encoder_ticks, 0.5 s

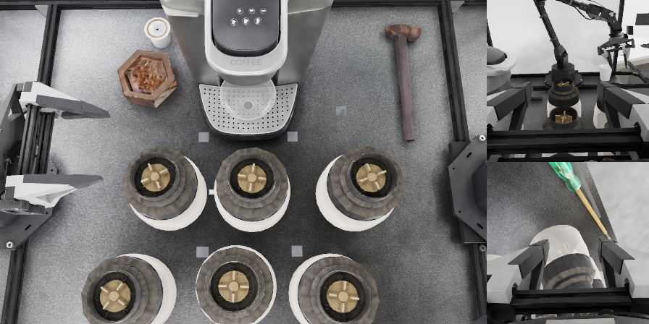R joints 72 -22 42 -24 56 -69, -246 -306 158, -16 39 -91, -86 39 32, 51. L joints -2 -59 70 -5 -18 4, -8 179 328, -2 -99 12, -100 2 0, 71. Camera -163 -2 805, 27 2 -96, 0 -100 -2
2872,1798,2531,1774,2683,1262,51,2022,1381,2841,1995,1847,2091,71

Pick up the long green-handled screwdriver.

2944,1975,2481,1747,2670,1019,50,2022,1381,2841,1995,1847,2091,71
